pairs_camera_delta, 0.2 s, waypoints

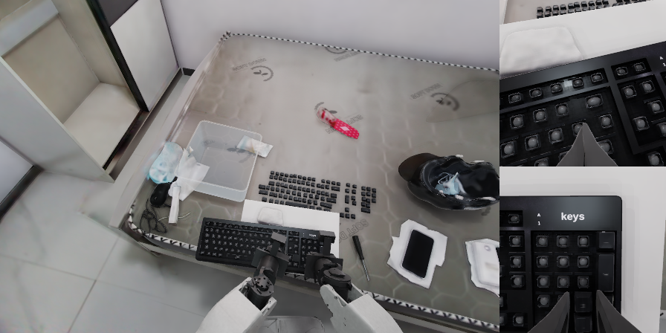R 214 290 786, 6 2 100, 99 11 -6, 22. L 86 266 822, 30 -28 91, 92 33 -20, 0. Base. Camera 970, 1 -54 -84

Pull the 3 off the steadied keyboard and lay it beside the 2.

R: position x=-2 y=+2 z=+0 rotation rx=-0.1 ry=-0.1 rz=+0.0 grip=-1 | L: position x=+0 y=+0 z=+0 | base forward=+0 left=+0 turn_left=+0.0
